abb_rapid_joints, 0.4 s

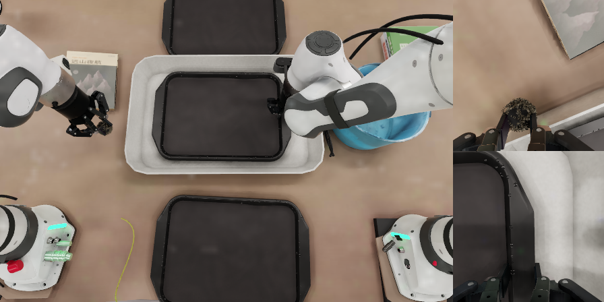R joints 52 21 -8 -135 9 157 37, 370 -172 27, 0 1 -100, 1 -100 -1, 35. L joints -58 -15 37 -167 -10 153 -77, 288 358 101, -11 -21 -97, 90 -43 -1, 29. Camera 1 3 860, 28 1 -96, 2 -100 0
T_ROB_R: MoveAbsJ [51.5,21.2,-7.5,-135.0,9.2,156.6,36.8], vmax, fine, tool0;
T_ROB_R: g_MoveTo 34.7;
T_ROB_L: MoveAbsJ [-58.2,-14.6,37.1,-167.1,-9.9,153.1,-76.9], vmax, fine, tool0;
T_ROB_L: g_MoveTo 29.2;

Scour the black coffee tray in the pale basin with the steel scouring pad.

T_ROB_R: MoveAbsJ [51.3,21.4,-7.6,-135.6,8.8,156.7,36.2], vmax, fine, tool0;
T_ROB_R: g_MoveTo 0.0;
T_ROB_L: MoveAbsJ [-71.3,-1.5,46.5,-165.4,-37.1,158.7,-49.6], vmax, fine, tool0;
T_ROB_L: g_MoveTo 0.4;
